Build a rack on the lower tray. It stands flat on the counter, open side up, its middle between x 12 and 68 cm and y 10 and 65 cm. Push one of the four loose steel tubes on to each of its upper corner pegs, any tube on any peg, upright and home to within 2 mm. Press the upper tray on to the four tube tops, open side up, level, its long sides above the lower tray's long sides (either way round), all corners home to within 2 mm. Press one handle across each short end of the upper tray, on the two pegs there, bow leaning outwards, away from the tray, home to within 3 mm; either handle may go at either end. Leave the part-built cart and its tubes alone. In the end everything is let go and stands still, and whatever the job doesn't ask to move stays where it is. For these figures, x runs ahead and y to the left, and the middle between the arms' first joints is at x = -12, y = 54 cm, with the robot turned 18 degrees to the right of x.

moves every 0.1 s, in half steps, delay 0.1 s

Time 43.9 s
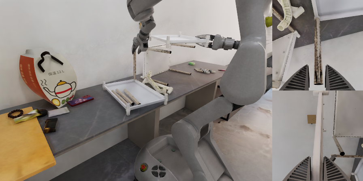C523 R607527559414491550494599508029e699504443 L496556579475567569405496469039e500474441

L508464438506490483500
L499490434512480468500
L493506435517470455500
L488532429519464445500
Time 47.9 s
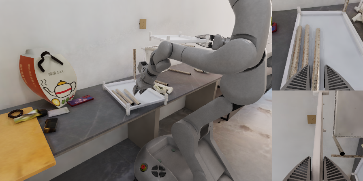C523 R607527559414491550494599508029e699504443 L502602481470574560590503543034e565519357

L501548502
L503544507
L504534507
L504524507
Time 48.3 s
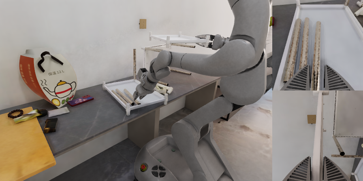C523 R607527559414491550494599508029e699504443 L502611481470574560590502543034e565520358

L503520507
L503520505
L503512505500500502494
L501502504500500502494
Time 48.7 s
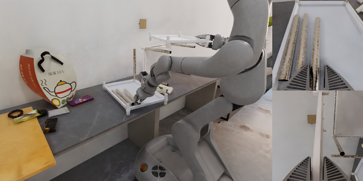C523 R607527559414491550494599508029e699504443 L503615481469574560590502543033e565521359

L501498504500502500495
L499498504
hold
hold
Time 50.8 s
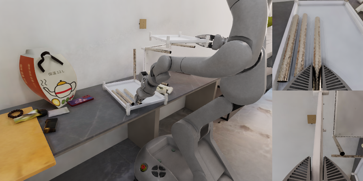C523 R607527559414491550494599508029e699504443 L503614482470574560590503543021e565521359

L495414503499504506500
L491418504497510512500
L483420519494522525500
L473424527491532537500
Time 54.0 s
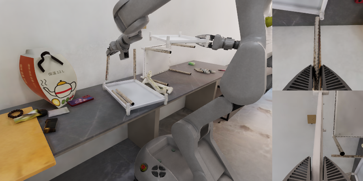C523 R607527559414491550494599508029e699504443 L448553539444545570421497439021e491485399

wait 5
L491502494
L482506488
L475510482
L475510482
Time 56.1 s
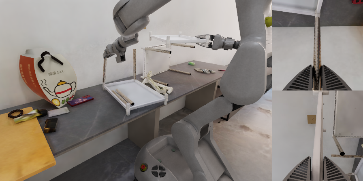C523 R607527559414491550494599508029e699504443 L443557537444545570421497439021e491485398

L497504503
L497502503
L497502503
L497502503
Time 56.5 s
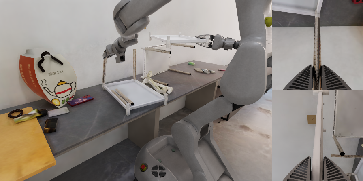C523 R607527559414491550494599508029e699504443 L442558538444545570421497439021e492485399

L492502508495500495500
L489500514492500492500
L485498519488500489500
L484498523486500489500
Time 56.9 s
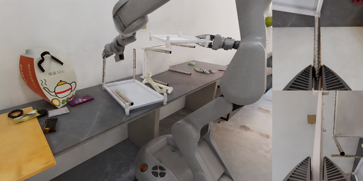C523 R607527559414491550494599508029e699504443 L440557540446548569421498439021e491484402

L482500525484502488500
L484500525484502488500
L484502523484500488500
L484504523484500488500
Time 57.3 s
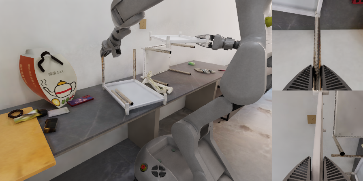C523 R607527559414491550494599508029e699504443 L436556545450559564421498439021e489478410

L487506520486500491500
L490506516490502491500
L500502510495502495500
L503500505
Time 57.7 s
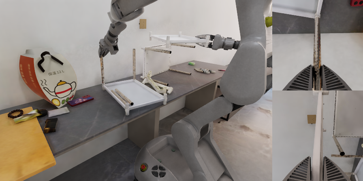C523 R607527559414491550494599508029e699504443 L433558548453566559421498439021e489474419

L506502499
L504504499
L504504499
L504502499
L502502499
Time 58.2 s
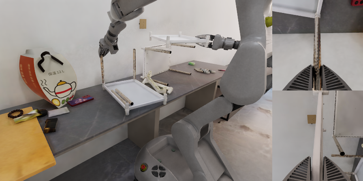C523 R607527559414491550494599508029e699504443 L433557549454566559421498439021e489473420

hold
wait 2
L503512497
L503520495
L503526495
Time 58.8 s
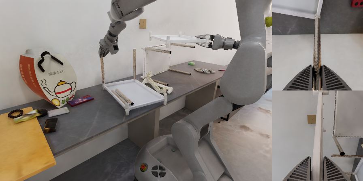C523 R607527559414491550494599508029e699504443 L434558548454567559420499439021e489474420

L504530493498500500500
L504530491
L507534489496500499500
L506526491
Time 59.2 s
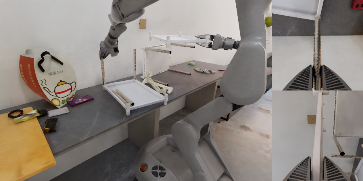C523 R607527559414491550494599508029e699504443 L434561548454567559421499439021e490475420

L507524489
L507524489
L507524489
L507524489
L507524487
L507524487
L507524487
L509524488
L509524488
L507524487
L507524487
L507524487
L503510495498500500519
L500496500500500500519
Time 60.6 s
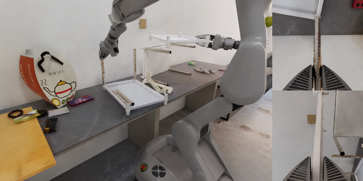C523 R607527559414491550494599508029e699504443 L434562548454567559421499439024e490475420

L500488498500500500514
L503482497
L516460477
L527442461
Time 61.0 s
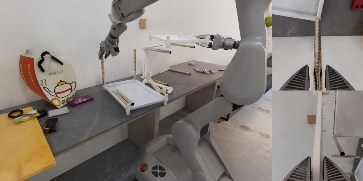C523 R607527559414491550494599508029e699504443 L436560547454567558421499439039e489475418

L530448451505496495500
L530460450509492490500
L526484451516484475500
L525500454525478465500
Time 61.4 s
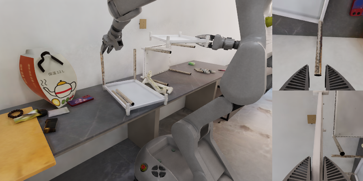C523 R607527559414491550494599508029e699504443 L443550539457567560423507436039e487475406

L521522454531470456500
L521538452535466448500
L521544452535464445500
L522546450535464445500
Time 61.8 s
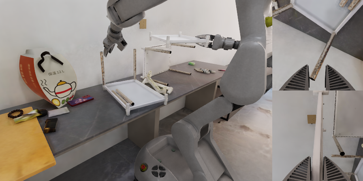C523 R607527559414491550494599508029e699504443 L449553532466566568446545429039e490480392

L523546452535464445500e538546427
L522548450535464445500e543548430
L530556450533464444500
L532554450533464444500
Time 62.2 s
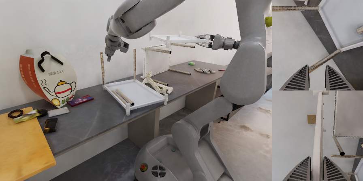C523 R607527559414491550494599508029e699504443 L454559525473558577488578438039e497488378

L533552448531462446500
L533554446529460445500
L540556444525458446500
L545558441521454445500
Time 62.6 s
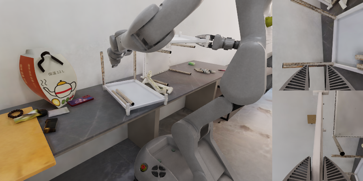C523 R607527559414491550494599508029e699504443 L461566517473549583534585461039e508497367

L549558438515452444500
L552558436511450445500
L555558433509448445500
L557558431507446444500
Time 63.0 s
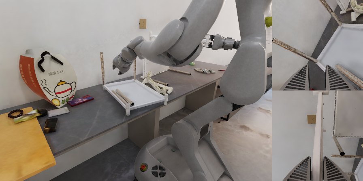C523 R607527559414491550494599508029e699504443 L470575506465552578573568488039e524507360

L556558429505446444495
L555556431505446444500
L555554431505446444500
L557554431505446444500
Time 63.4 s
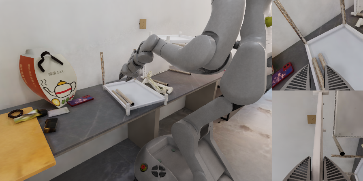C523 R607527559414491550494599508029e699504443 L481585494461563567592534521034e544517359

L551556440503452451500
L545558449501460459500
L526558469502476476500
L512560484500490490500
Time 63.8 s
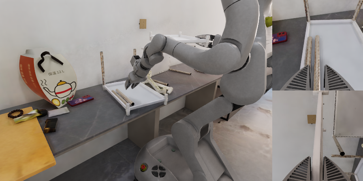C523 R607527559414491550494599508029e699504443 L490595485464573558587505548034e561523364

L500538490
L496514491
L496502493
L497504493
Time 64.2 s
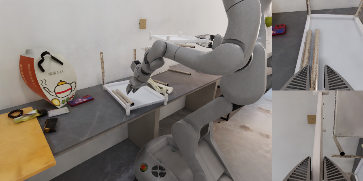C523 R607527559414491550494599508029e699504443 L491601484465574557586503550034e564523365

L496502493
L497502495
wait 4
L498522500
L499544498
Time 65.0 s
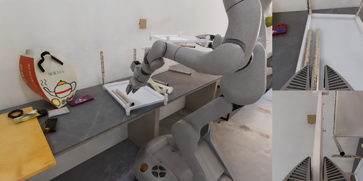C523 R607527559414491550494599508029e699504443 L491602483464574556586503551034e564523364

L500548500
L500544502
L501532506
L503524507
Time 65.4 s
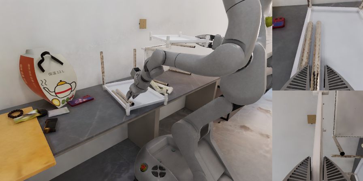C523 R607527559414491550494599508029e699504443 L491611482464575556586503551034e564523365

L504520509
L503520507
L501510506500502500494
L499502504500502500494
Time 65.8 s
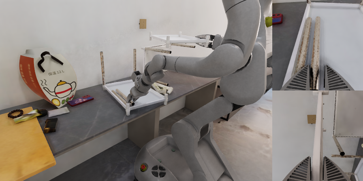C523 R607527559414491550494599508029e699504443 L491616483464575556586503551033e564524366

L501498504
hold
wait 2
L501498502500500500494
L500498502500500500494
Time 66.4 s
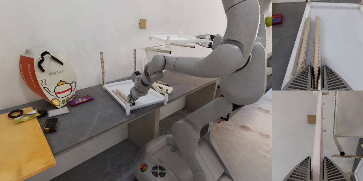C523 R607527559414491550494599508029e699504443 L491616483465575556586503550026e564524366

L500500502500500500488
L500500500500500500488
L500500500500500500489
L500500500500500500489
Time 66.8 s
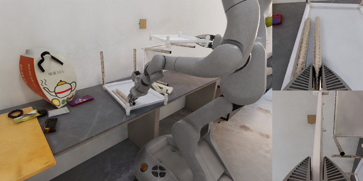C523 R607527559414491550494599508029e699504443 L491615483465575557586503550021e564524366

L500500500500500500504
hold
hold
hold
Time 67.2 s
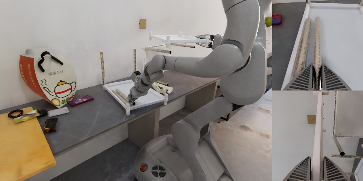C523 R607527559414491550494599508029e699504443 L491615483465575557586503550021e564524366

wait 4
L500466500
L500430500
L502416499501506506500
L503420495502512511500
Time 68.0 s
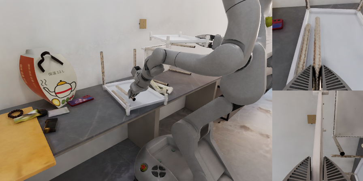C523 R607527559414491550494599508029e699504443 L491606484465574557587503550021e564523364

L513430495501526521500
L518436494503538530500
L524442495505552540500
L524448493504560546500
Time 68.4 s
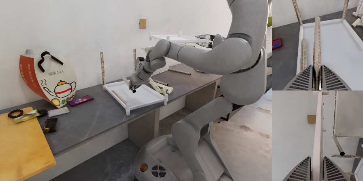C523 R607527559414491550494599508029e699504443 L494592484466567566593517532021e560517353

L528452492503562548500
L530452493505562548500
L534452494506564546500
L534454494506564546500
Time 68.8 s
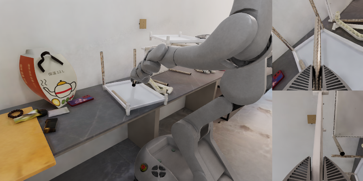C523 R607527559414491550494599508029e699504443 L499582483477554581588548494021e548503339

L534452496505564548500
L534450496505562548500
L532448495506562546500
L532448495506562546500
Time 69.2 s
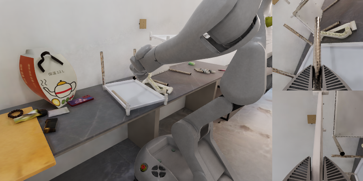C523 R607527559414491550494599508029e699504443 L506572481497546589557574463021e534491336

L529446499508562547500
L531446499508562547500
L529448499509560549500
L529450499511558550500
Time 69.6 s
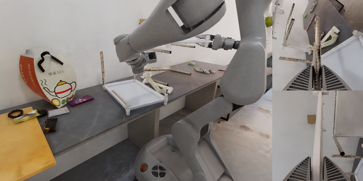C523 R607527559414491550494599508029e699504443 L511564480520546587510587452021e521482339

L531454499515554551500
L531456499519552552500
L539460499523548552500
L539464499527546553500
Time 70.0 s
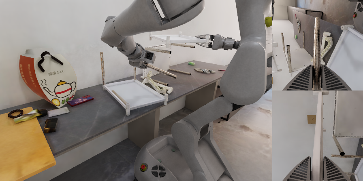C523 R607527559414491550494599508029e699504443 L516557479533548581460585466021e516478342

L546468498529542552500
L548472497531542552500
L548474499533540553500
L546474498533540553500
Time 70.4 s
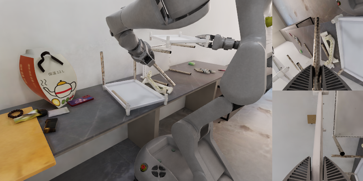C523 R607527559414491550494599508029e699504443 L522552479539546580424565500021e519478339

L546476496533540553500
L544476496532542555500
L544478496531540552500
L542480495529538550500
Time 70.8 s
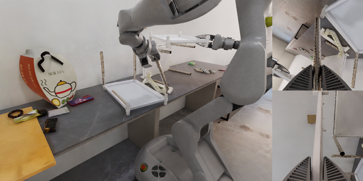C523 R607527559414491550494599508029e699504443 L529549479543545578410526535021e521475337

L534496496522528538500e489480502
L525510498517520524500e484482509
L515530495507512512500
L502538499
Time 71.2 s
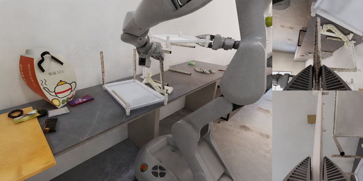C523 R607527559414491550494599508029e699504443 L534549478546545576415499552021e519472337

L496522501
L493504503
hold
hold
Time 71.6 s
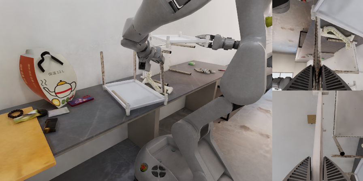C523 R607527559414491550494599508029e699504443 L535553478547545576415498553021e518473338

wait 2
L509504496
L518508492
L525510489
L525508489
L520508494
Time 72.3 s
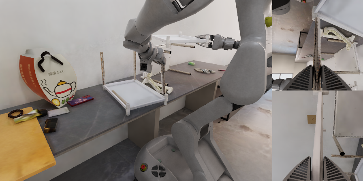C523 R607527559414491550494599508029e699504443 L537554477546545576415497553021e519473337

L515508497e496494501
L508508500e493494504
L506508499
L504508501
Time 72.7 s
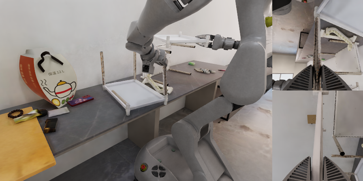C523 R607527559414491550494599508029e699504443 L539556477546545576415497553021e519473337

L501506502
L501504504
L501504504
L503504505
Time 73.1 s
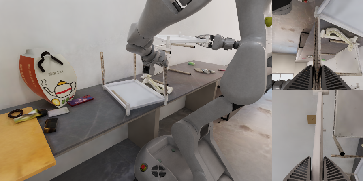C523 R607527559414491550494599508029e699504443 L539557477547545576415497553021e519473338

L503504503
L503504503
L503504503
L503504505
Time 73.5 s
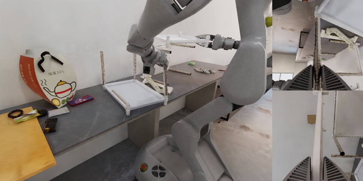C523 R607527559414491550494599508029e699504443 L540557478547545576415497553021e518474339

L501504504
L501504504
L501504502
L506504508493500503500
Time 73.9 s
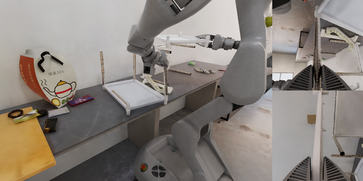C523 R607527559414491550494599508029e699504443 L540557479547545576416497553021e517474340

L511502515488500506500
L515496522486500507500
L517496524486500509500
L517496524486500509500
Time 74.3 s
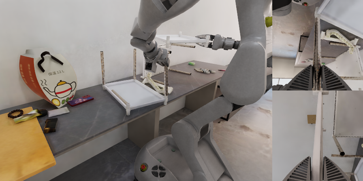C523 R607527559414491550494599508029e699504443 L542557482544552573415497553021e514472342

L517498524484500509500
L517500524484500509500e471514536
L516500526483502510500e474528539
L510496527488500507500
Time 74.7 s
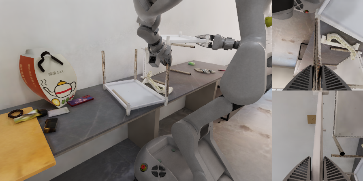C523 R607527559414491550494599508029e699504443 L546559486541562567415499553021e508472348

L500492527494500507500
L496496516
L498496508
hold
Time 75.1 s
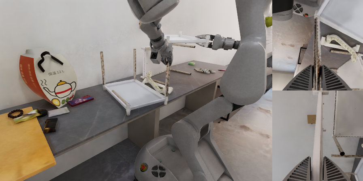C523 R607527559414491550494599508029e699504443 L547558490539566564416498554021e505475354

L503500497
L503500497
L505502497e502510500
L503502497e502510500
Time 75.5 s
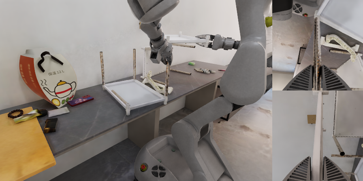C523 R607527559414491550494599508029e699504443 L547558490539566564416497553021e505475354

hold
hold
hold
hold
L500508498
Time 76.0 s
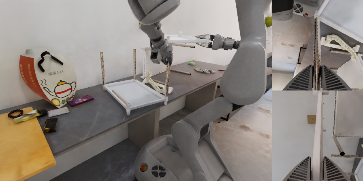C523 R607527559414491550494599508029e699504443 L547558490539566564416498554021e505476354

L499518498
L499520498498500500500
L497520497
L494516499e508518500
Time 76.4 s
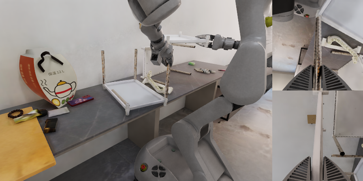C523 R607527559414491550494599508029e699504443 L548561489539567563416499554021e506477354

L495518497e509520498
L497512497
L494508499
L496504501
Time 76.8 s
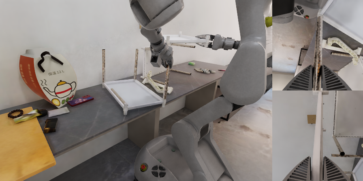C523 R607527559414491550494599508029e699504443 L548563489539567563416498554021e507479353

L496504501
L496504499
L496502499
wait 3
L498504500
L500508500
L500510500
